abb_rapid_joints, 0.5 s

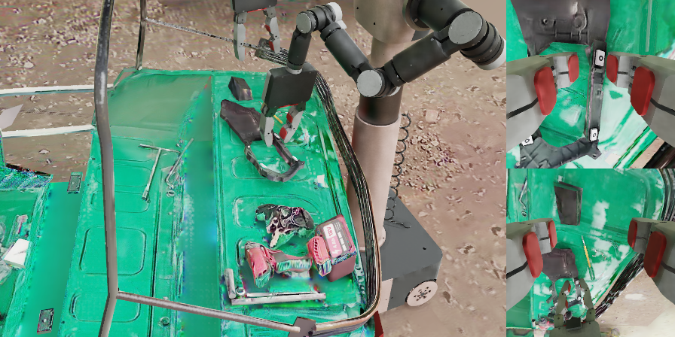R joints -34 98 -128 105 56 -133 -14, 364 -198 138, 1 21 -98, -100 -1 -1, 106. L joints -133 -113 151 -79 -24 108 14, 425 98 16, 15 -10 -98, -99 -6 -15, 44. Camera 1106 1626 1344, -28 -70 -65, -93 37 0
T_ROB_R: MoveAbsJ [-34.4,97.5,-127.6,105.5,55.7,-133.2,-13.9], vmax, fine, tool0;
T_ROB_R: g_MoveTo 106.0;
T_ROB_L: MoveAbsJ [-133.1,-112.6,150.6,-79.0,-23.6,108.1,14.0], vmax, fine, tool0;
T_ROB_L: g_MoveTo 44.1;

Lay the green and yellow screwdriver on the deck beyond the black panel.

T_ROB_L: MoveAbsJ [-134.0,-113.0,149.8,-79.4,-24.1,109.4,13.9], vmax, fine, tool0;
